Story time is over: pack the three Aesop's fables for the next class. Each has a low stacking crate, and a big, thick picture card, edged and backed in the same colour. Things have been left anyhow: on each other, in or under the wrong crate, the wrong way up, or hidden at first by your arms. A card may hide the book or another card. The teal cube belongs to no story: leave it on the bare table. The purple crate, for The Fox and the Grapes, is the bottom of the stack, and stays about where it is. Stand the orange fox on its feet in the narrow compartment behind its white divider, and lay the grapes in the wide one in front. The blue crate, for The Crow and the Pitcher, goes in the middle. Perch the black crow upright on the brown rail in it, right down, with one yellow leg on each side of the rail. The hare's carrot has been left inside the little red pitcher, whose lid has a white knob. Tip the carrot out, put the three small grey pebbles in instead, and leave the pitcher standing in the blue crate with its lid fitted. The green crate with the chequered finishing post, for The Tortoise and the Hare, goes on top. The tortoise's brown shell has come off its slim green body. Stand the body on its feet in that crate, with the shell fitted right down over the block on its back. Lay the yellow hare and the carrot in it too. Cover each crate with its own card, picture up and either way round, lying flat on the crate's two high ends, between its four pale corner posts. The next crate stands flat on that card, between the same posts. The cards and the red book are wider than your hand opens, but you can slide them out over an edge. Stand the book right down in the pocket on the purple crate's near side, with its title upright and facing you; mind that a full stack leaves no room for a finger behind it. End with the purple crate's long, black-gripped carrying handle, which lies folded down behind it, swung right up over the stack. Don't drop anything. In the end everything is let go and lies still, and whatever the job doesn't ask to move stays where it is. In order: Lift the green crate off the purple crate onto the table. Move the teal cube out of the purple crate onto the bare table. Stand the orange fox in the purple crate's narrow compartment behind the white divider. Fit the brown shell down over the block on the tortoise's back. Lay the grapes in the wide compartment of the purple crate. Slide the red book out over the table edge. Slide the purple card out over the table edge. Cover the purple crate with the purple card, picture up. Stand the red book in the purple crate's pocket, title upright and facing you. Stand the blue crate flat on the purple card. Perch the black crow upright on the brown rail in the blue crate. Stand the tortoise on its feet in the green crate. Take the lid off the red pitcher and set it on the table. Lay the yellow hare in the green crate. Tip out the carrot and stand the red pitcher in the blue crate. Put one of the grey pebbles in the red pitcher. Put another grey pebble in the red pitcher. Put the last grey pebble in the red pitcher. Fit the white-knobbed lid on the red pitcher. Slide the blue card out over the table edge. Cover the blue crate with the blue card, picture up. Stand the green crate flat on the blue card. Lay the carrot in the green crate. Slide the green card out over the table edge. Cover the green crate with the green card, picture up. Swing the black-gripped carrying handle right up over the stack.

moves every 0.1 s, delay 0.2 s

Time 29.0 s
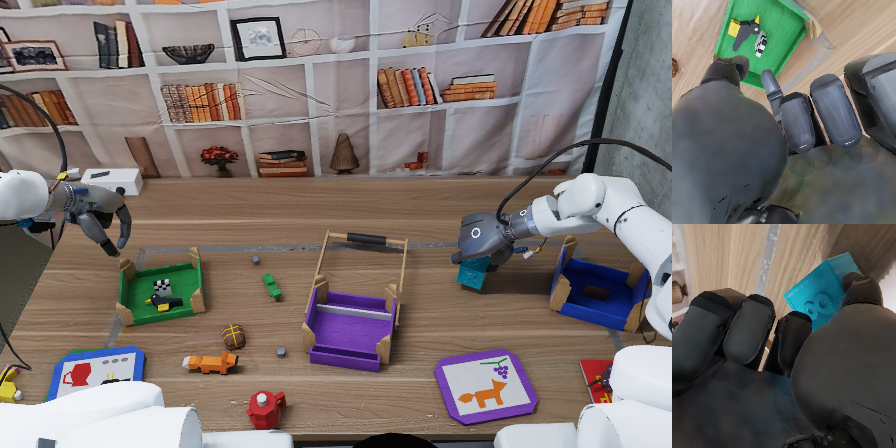C544 R569732454521586546591500458044e605643356 L391698436501598482496518598016e388639328

R500507501
R499506501
R499506501
R499503501
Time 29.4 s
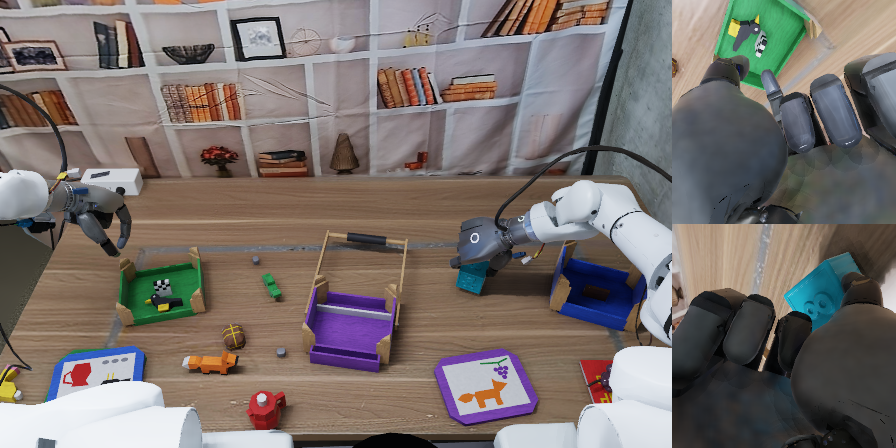C544 R570735454522586545591499458044e604644356 L391698436501598482496518598016e388639328

hold
hold
hold
hold
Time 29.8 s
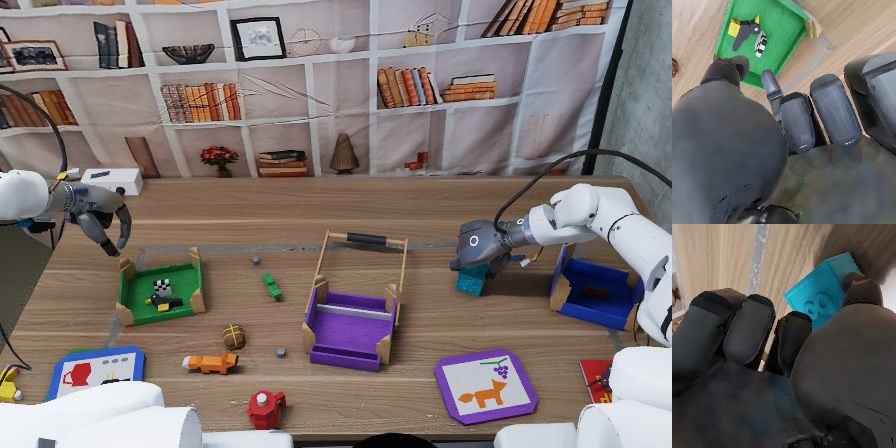C544 R569736454521587545591500458044e603645356 L391698436501598482496518598016e388639328

hold
R500499501500501500531
R500499501500501500531
R500499500500500500518
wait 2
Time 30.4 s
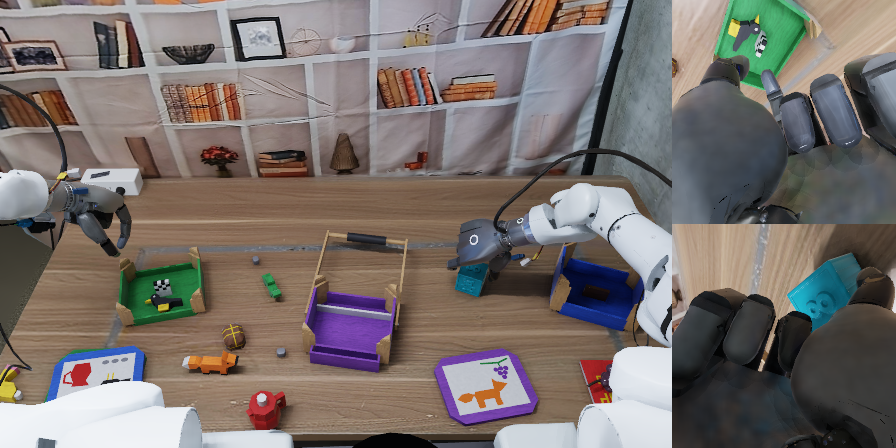C544 R570736454522586545590500457070e604645356 L391698436501598482496518598016e388639328

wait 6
R500490500500501501500 L511506492502500498506
R500480500500502502500 L522513483505500496506
R500473501500503502500 L526520475505501497500
R500483502 L514518479
